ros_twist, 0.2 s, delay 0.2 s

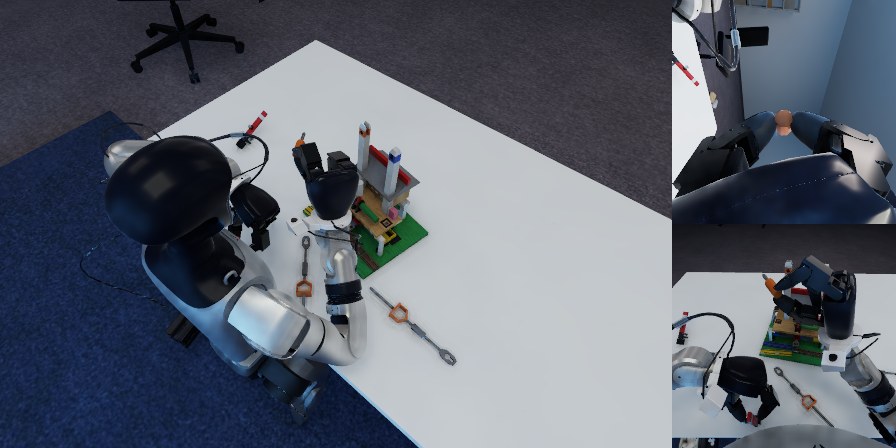R 238 34 286, 28 96 8, -9 -5 99, 12, tips -12 75 127, -12 95 124, -49 43 59. L 106 91 81, -53 -3 -85, 5 -100 0, 22, tips 7 66 126, 8 96 132, 46 40 57. Camera -106 -358 794, 43 39 -81, 67 -74 0

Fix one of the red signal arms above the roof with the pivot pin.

right_twist: {linear: {x: 0.000, y: 0.000, z: 0.000}, angular: {x: 0.00, y: 0.00, z: 0.00}}
right_gripper: {position: 0.000}
right_thumb: {thumb_x: 0.000, thumb_y: 0.000, thumb_z: 0.000}
right_index: {index_x: 0.000, index_y: 0.000, index_z: 0.000}
right_middle: {middle_x: 0.000, middle_y: 0.000, middle_z: 0.000}
left_twist: {linear: {x: 0.004, y: 0.001, z: -0.001}, angular: {x: 0.00, y: 0.00, z: 0.00}}
left_gripper: {position: 0.028}
left_thumb: {thumb_x: 0.000, thumb_y: 0.000, thumb_z: 0.000}
left_index: {index_x: 0.000, index_y: 0.000, index_z: 0.000}
left_middle: {middle_x: 0.000, middle_y: 0.000, middle_z: 0.000}
